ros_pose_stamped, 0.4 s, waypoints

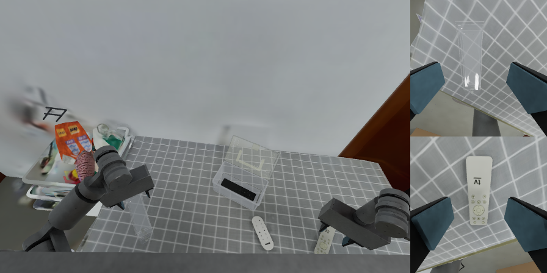R 269 -441 74, 0 0 -100, -60 -80 0, 64. L 363 245 132, 6 4 -100, 48 -88 -1, 82. Base. Camera 73 -2 790, 66 0 -75, 1 -100 0
right_pose: {position: {x: 0.2687, y: -0.4410, z: 0.0736}, orientation: {x: 0.948, y: -0.319, z: -0.001, w: 0.001}}
right_gripper: {position: 0.0642}
left_pose: {position: {x: 0.3633, y: 0.2446, z: 0.1323}, orientation: {x: -0.969, y: -0.245, z: -0.035, w: 0.011}}
left_gripper: {position: 0.0817}
base: {forward: 0.0000, left: 0.0000, turn_left: 0.000}

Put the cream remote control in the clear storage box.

right_pose: {position: {x: 0.2679, y: -0.4412, z: 0.0189}, orientation: {x: 0.947, y: -0.320, z: 0.001, w: 0.001}}
right_gripper: {position: 0.0647}
left_pose: {position: {x: 0.3633, y: 0.2443, z: 0.1320}, orientation: {x: -0.969, y: -0.244, z: -0.035, w: 0.011}}
left_gripper: {position: 0.0814}
